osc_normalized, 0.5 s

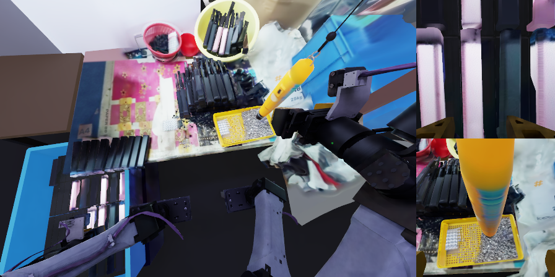R 188 -217 303, 84 -2 -54, -2 -100 1, 93. L -29 458 -131, 38 -3 -93, 4 -100 5, 37. Camera 51 36 565, 34 -12 -93, -16 -98 8

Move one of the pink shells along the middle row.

[0.000, 0.000, 0.000, 0.000, 0.000, 0.000, -1.00, -0.023, 0.062, -0.044, 0.041, 0.003, -0.011, 0.23]
